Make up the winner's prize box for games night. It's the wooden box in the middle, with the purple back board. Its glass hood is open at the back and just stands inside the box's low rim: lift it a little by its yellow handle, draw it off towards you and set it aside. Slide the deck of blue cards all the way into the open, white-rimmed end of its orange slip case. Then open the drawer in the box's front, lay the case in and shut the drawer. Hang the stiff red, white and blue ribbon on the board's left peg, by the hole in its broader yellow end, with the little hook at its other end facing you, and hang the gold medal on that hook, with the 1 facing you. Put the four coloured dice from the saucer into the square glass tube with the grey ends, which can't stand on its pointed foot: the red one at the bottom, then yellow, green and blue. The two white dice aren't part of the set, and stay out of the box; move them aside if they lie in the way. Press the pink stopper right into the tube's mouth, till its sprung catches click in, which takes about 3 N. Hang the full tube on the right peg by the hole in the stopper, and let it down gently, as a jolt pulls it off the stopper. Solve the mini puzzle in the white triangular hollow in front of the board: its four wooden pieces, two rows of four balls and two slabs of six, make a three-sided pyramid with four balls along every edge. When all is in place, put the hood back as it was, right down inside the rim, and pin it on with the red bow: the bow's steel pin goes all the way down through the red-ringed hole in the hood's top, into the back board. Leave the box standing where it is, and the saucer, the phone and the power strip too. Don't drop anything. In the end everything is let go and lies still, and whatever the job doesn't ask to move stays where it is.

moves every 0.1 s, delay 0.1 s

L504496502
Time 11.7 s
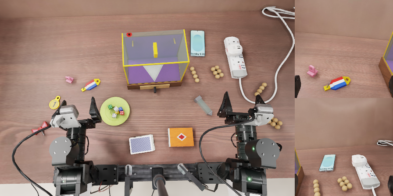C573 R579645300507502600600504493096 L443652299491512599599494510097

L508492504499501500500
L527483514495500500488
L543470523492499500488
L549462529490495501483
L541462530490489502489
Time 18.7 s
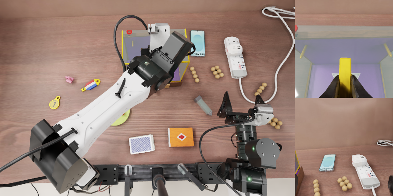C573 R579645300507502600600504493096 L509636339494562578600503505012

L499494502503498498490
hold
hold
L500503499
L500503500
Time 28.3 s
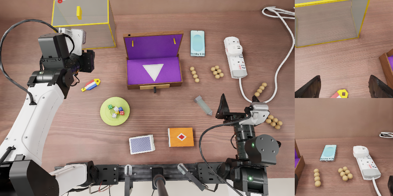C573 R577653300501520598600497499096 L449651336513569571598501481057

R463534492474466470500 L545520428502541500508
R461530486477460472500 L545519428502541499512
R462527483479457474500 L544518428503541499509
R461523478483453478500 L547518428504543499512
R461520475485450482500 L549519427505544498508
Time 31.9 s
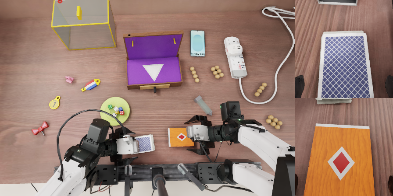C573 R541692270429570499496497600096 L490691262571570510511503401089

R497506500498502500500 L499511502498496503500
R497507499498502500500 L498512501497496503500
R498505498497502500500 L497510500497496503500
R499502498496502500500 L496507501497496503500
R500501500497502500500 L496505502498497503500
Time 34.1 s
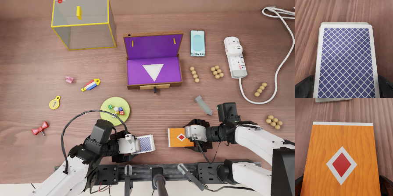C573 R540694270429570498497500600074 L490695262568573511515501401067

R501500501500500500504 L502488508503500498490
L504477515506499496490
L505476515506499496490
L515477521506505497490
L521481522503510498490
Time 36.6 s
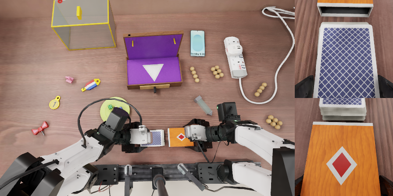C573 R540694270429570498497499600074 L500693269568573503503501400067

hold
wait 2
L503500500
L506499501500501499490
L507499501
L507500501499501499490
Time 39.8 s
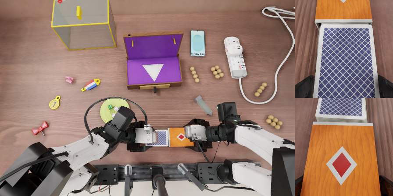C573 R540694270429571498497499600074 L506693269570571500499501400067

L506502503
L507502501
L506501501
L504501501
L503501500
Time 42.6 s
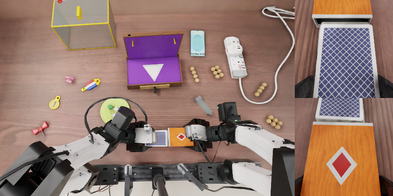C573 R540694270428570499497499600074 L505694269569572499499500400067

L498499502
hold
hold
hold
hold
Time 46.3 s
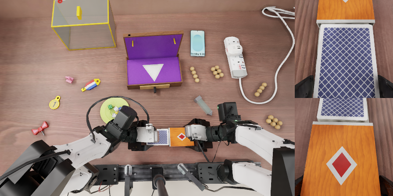C573 R540695270430571499498500600074 L507693270569572501500501400067

L506502499
R498499499 L504500499
R498499499 L504499499
R498499499 L503499499
R498499499 L503499499
R498499499 L504499499
R498499499 L503499499
R498499499 L503499499
R498499499 L503499499
R498499499 L503499499
R498499499 L503499499
R498499499 L503499499
R498499499 L503499499
R498499499 L507499499
R498499499 L510499499500500500490
R498499499 L516499500
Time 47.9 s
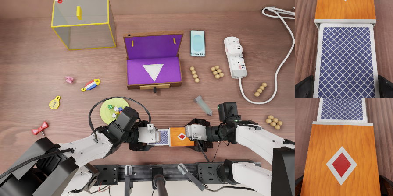C573 R541695270430571499498500600074 L508695270568574501501501400067

R498499499 L522497501
R498499499 L521497501
R497499498 L526497501499501498490
R497499498 L530497501
R497499498 L533497501499501497490
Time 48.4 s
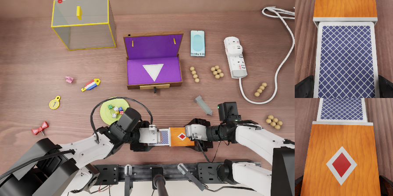C573 R541695271430571499498500600074 L508695270565576502501502400067

R497499498 L533497501499501496490
R497499498 L536497501499502496490
R497499498 L539497501499502495490
R497499498 L541497501499502494490
R497499498 L544497501499502494490
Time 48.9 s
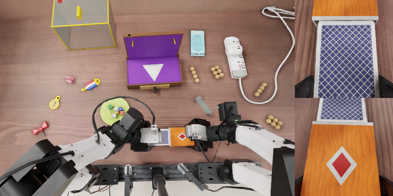C573 R541695271430571499498500600074 L508695270563578503501503400067

R497499498 L545497501499502493490
R497499498 L545497502499502493490
R497499498 L545497501499502492490
R497499498 L544497501499502492490
R497499498 L544497501498502491490
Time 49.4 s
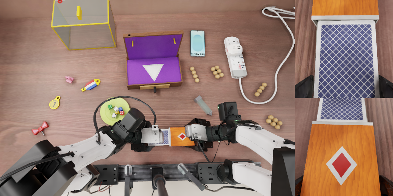C573 R541695271430571499498500600074 L508695270561579503501504400067

R497499498 L543497501498502491490
R497500497 L514496498496499497490
R497499497 L506496498497499498490
R498499497 L506496498498500498490
R498499497 L506496498
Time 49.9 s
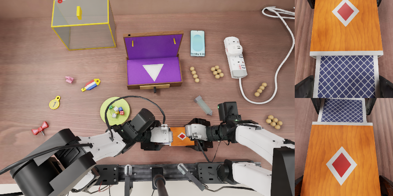C573 R541694271430571499499500600074 L518695271566575502500504400067

R498499497 L505496498
R498499497 L505496498
R498499497 L505496498
R498499498 L505496498
R498499498 L505496498
R498499497 L505496499
R498499497 L505496498
R498499497 L505496498498500498514
R498499497 L505496499498500498514
R498500498 L504497499499500498509
L497503499
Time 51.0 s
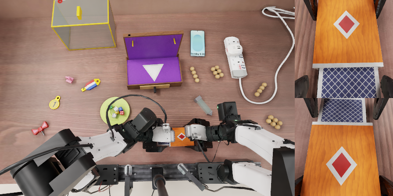C573 R540694270429571498497500600074 L521693271569572501500502400079

L494505499
L494506498
L487504498500499501500
L479502498500498500500
L474500497501498498500
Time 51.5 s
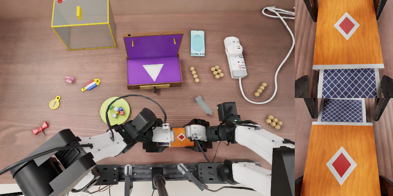C573 R540694270429570498497500600074 L519694270568573500500500400079

L474497499502499496500
L477499500502501497500
L480501501501502497500
L488500500502503498460
L493500497501503499460
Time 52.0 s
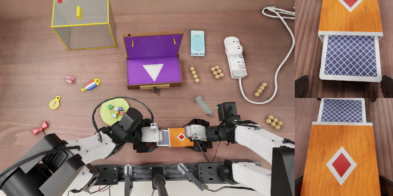C573 R540694271429570499497498600074 L510695270570571501503499400059

L496498500502502499471
R500500497 L497498505504500500489
R500500497 L497498508505499500495
R500500497 L497498509505498501500
R500500497 L497498509505498501500
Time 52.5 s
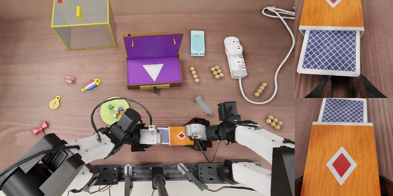C573 R540694271429570500498498600074 L510695267571570497498497400031

R500500497 L498498509504498500500
R500500498 L504499509504498500500
R500500498 L511500509503498501500
R500501497 L518500508502498501500
R499500497 L524500507
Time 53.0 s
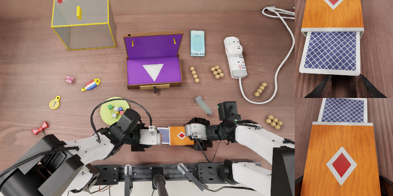C573 R540694271430571500499499600074 L511695268571570498498500400031

R499500497 L521498510
R499500498 L523496511501497500500
L521498506
R500499505 L518503495496500501500
R500499505 L513504491495501501500
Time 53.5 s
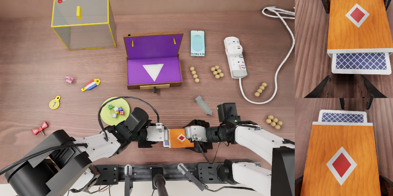C573 R540695269429570497496500600074 L517693273571570506502506400031

R500499505 L513504491495502500500
R500499505 L514503491495502500500
R500499504 L515503490495502500500
R500499504 L514502490495502500500
R500499504 L512503489494502500500
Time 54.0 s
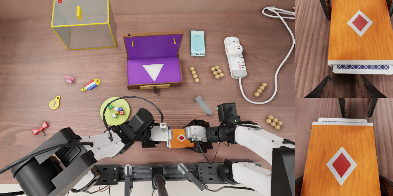C573 R540695269429570497497500600074 L520693273571570507503507400031

R500499504 L511503488494502500500
R501499503 L510503488494503500500
R501499503 L509503488494503500500
R501499503 L509503488495503500500
R500499503 L509503488495503500500
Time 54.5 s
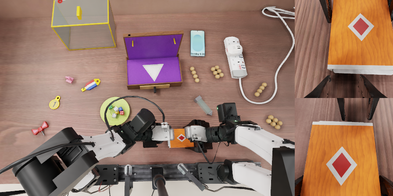C573 R540695269429570498497500600074 L521693273570571507504506400031

R500499503 L509503488495504500500
R500499503 L509502488495504499500
R500499503 L509501488495504499500
R500499503 L508501488495504499500
R500499502 L508499489496504498500
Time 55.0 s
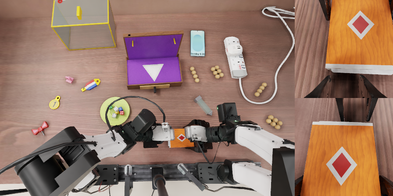C573 R540695270429571498497500600074 L521695272569572506504504400030

L507496493497503497500
L506495495498503497500
L506495495498503497500
L506495496498503497500
L506495497499502497500
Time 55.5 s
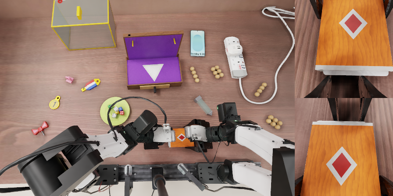C573 R540695270429571498497500600074 L521695271569573504503503400030

L505495497499502497500
L505495497499502497500
L505495497499502497500
L505495497499502497500
L505495497499502497500
L505495498499502497500
L505495497499502497500
L505495497499502497500
L505495498499502497500
L508495497499502497500
L511494497499502497500
L511494498499502497500
L510494498499502497500
L510494498500503497500
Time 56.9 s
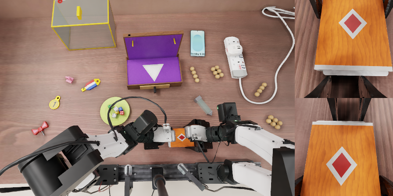C573 R540695270430571498497500600074 L521695271569573504504502400030

L510494498500503497500
L510494498500503497500
L510494497500503497500
L510494497500503497500
L510494498500503497500
L510494498500503497500
L510494498500503497500
L510494497500503497500
L510494497500503497500
L510494498500503497500
L504489496499502497500
L498485495499501496500
L495468500501501494500
L493454506503500493500
L493449513503492495500
R501502498 L488459518502482500500
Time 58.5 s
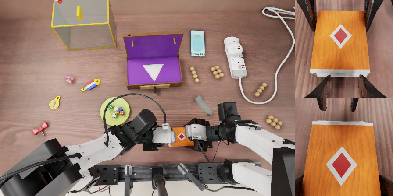C573 R540694271428570499498499600074 L522682269573568501501500400030

R501502498 L483474527497467506500
R501502498 L481480539494455510500
R501502498 L479494550492446514500
R501502498 L476506557491440517500
R501502498 L469513564490436517500
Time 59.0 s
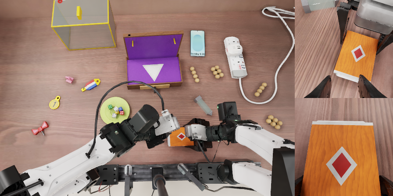C573 R540694271428570499498499600074 L521671278562575521542490410030

R501502498 L463515568492434516500
R501502498 L463509567495436515500
R501502498 L464506564496438514500
R500502498 L463504563497438514500
R500501498 L464502563498438515500
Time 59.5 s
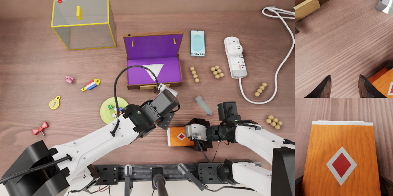C573 R540694271429570499498499600074 L518674297526590536591490460030

R500501497 L466502565500449513500
R500501497 L469501568504460510500
R500501497 L471515550505475509500
R500501497 L474529530505486509500
R500501497 L475527514504492510500
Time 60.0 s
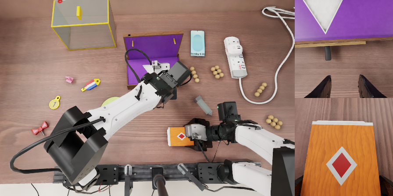C573 R540694271429570499498499600074 L517676317507592539600492501030

L471520507503494511500
L468515504502494511500
L468514503502494512500
L468514503501494512500
L468514503502495512500
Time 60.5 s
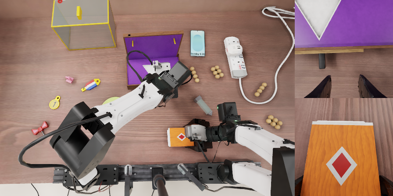C573 R540694270429570499498500600074 L517678318506591540600492503030

L472511504502495510500
L479506504502496508500
L488501504502498505500
L493500502501499503500
L496501501
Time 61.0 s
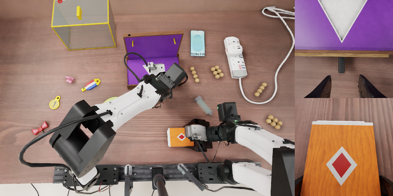C573 R540694270429570498498500600074 L511681319497591542600500507030

hold
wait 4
L501504500
L501507500
L501513502
L502515504
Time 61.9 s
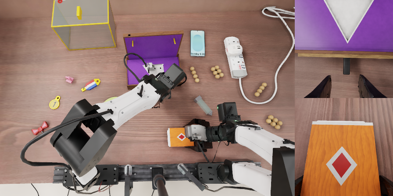C573 R540694270429570498498500600074 L510683319495591541600502507030

L502513504
L502511504
L503508504
L503508504
L503506502
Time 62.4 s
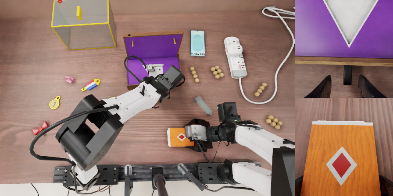C573 R540694270429570498498500600074 L509689320495591541600502508030

L503506502
L504506503
L504507503
L503505502
L503502501
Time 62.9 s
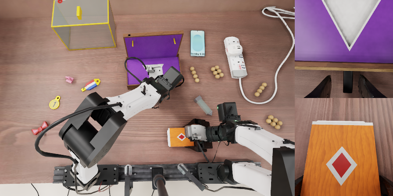C573 R540694270429570498498500600074 L509692321495591541600502508030

L504500502
L504499502
L504499502
L503499501
L503500500
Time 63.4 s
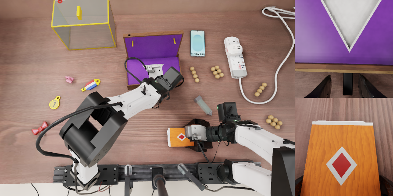C573 R540694270429570498498500600074 L510692321495591542600502507030

L502500500
hold
hold
hold
hold
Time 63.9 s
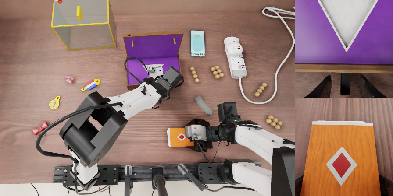C573 R540694270429570498498500600074 L510692321496591541600501507030

L500499500500501500475
L500499500500501500475
L500499500500501500490
hold
hold
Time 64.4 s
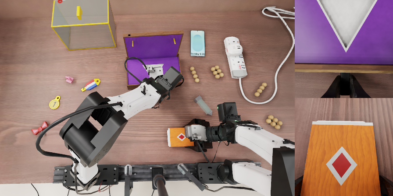C573 R540694270429570498498500600074 L510692321497591541600501507010

hold
L505490497503502498490
L511480493505503497490
L511481482505502497490
L509482473504501497490
L508483468504501498490
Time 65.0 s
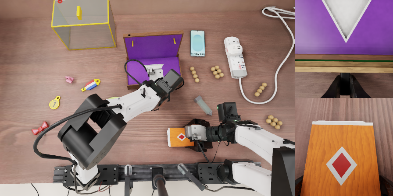C573 R540694270429570498498500600074 L510692316497591542600500506010

L506483466503501499490
L506483467503501498490
L506483470503501498490
L506483478504501498490
L505486483503501499490
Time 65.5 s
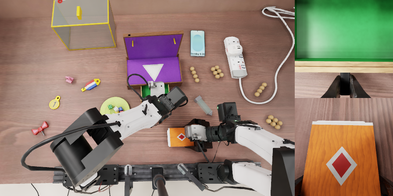C573 R540694270429570498498500600074 L511692304497591542600500506010

L504488485
L504490486
L504491487502501500490
L503493488
L504493490
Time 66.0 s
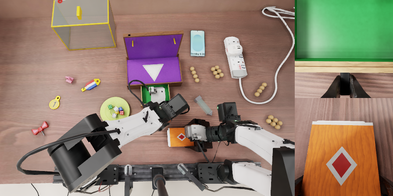C573 R540694270429570498498500600074 L511692299497591542600501506010

L502495489
L501496489501500500490
L500498488
L500498491
L500498492
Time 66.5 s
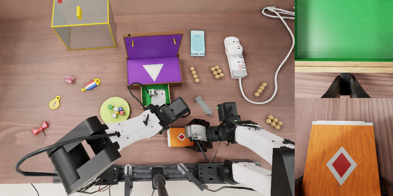C573 R540694270429570498498500600074 L512692297497591542600501506010

L500498493
L500498494
L499498494
L500498496
L499498497
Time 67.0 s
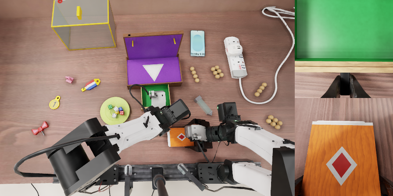C573 R540694270429570498498500600074 L512692296497591542600501506010

L499498499
L499498500
L499498501
L499498501
L500498501
L500498501
L500498501
L500498501
L500498501
L500498501500499500524
L500498501500499500524
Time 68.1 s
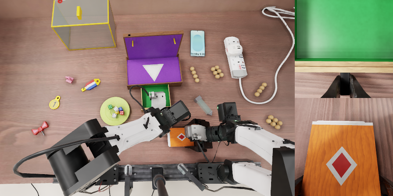C573 R540694270429570498498500600074 L511692295497591542600501506015

L502498502501499499518
L503498503
L503498503
L503499502
L503499502
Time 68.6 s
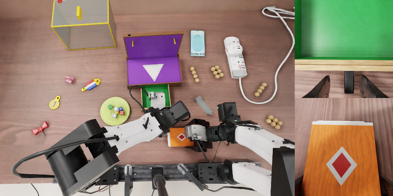C573 R540694270429570498497500600074 L511691295496591542600502506033

L502499502
L502499501
L502499501
L502499501
L502499501
L501499501
L502499501
hold
hold
L502499501
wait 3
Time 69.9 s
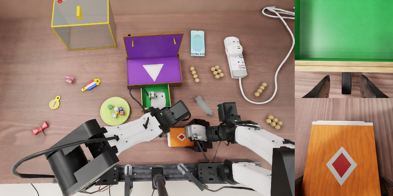C573 R540694270429570498497500600074 L511691295496591542600501507033

hold
hold
R500500500500500500523 L505493503501500499500
R500500500500500500523 L510485506502500497500
R500500501501500499514 L508471502
L502460496
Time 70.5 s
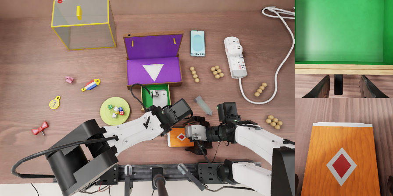C573 R540694270429570498497500600095 L513688296497590543600500506033

L479462502497506500500
L458471510493511502500
R500491508504500499500 L436485518489521506508
R500481516508501500500 L425497519485530509508
R500473516507501497500 L426508521483538510508
